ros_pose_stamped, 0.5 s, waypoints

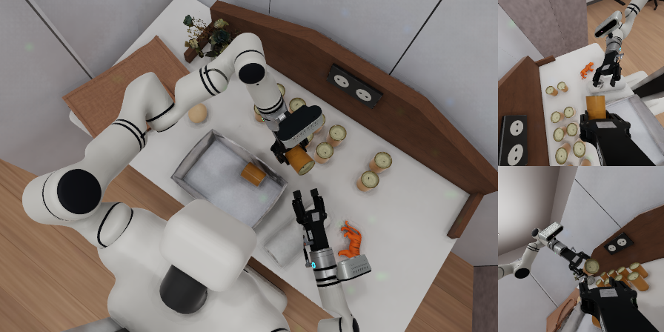R 305 -65 200, 66 75 5, 60 -49 -63, 59. L 369 18 221, 0 -42 -91, -94 31 -15, 48. Camera 76 -66 1118, 22 17 -96, 59 -81 -1
right_pose: {position: {x: 0.3050, y: -0.0649, z: 0.2005}, orientation: {x: -0.687, y: -0.059, z: -0.523, w: 0.501}}
right_gripper: {position: 0.0592}
left_pose: {position: {x: 0.3693, y: 0.0180, z: 0.2214}, orientation: {x: 0.557, y: -0.802, z: 0.179, w: 0.122}}
left_gripper: {position: 0.0478}

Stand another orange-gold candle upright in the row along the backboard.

right_pose: {position: {x: 0.3087, y: -0.0550, z: 0.2057}, orientation: {x: -0.614, y: 0.074, z: -0.561, w: 0.550}}
right_gripper: {position: 0.0604}
left_gripper: {position: 0.0375}
